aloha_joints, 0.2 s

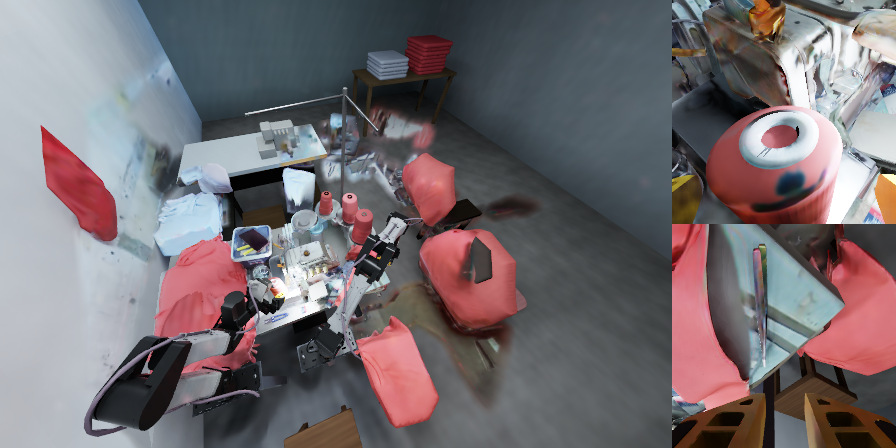R joints -54 149 128 -85 4 -4, 248 -523 122, -22 18 -96, -74 -67 4, 19. L joints -28 85 10 48 18 9, 263 -23 180, 61 -66 -44, -74 -68 0, 86. Camera -83 -173 976, 57 -20 -80, -32 -95 0
[-0.481, 1.485, 0.166, 0.831, 0.313, 0.151, 0.92, -0.934, 2.594, 2.236, -1.486, 0.076, -0.077, 0.20]

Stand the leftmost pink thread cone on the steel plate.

[-0.389, 1.001, 0.129, 0.373, 0.407, 0.201, 0.92, -0.934, 2.594, 2.236, -1.486, 0.076, -0.077, 0.21]
